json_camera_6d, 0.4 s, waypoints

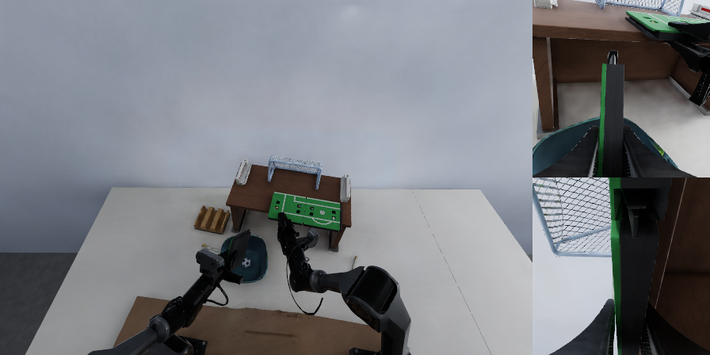R 55 142 897, -21 -73 65, -1 67 74, 14. L -115 253 843, 46 -45 77, 89 29 -36, 14. Camera 987, 1 -66 -75
{"right": {"position": [0.055, 0.142, 0.897], "rotation": [0.978, -0.146, 0.148, -0.013, 0.668, 0.744], "gripper": 0.014}, "left": {"position": [-0.115, 0.253, 0.843], "rotation": [0.065, -0.846, -0.529, 0.887, 0.292, -0.358], "gripper": 0.014}}

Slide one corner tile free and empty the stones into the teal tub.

{"right": {"position": [0.055, 0.142, 0.897], "rotation": [0.978, -0.146, 0.149, -0.013, 0.668, 0.744], "gripper": 0.000}, "left": {"position": [-0.121, 0.250, 0.833], "rotation": [0.787, -0.186, -0.588, 0.427, 0.853, 0.301], "gripper": 0.000}}
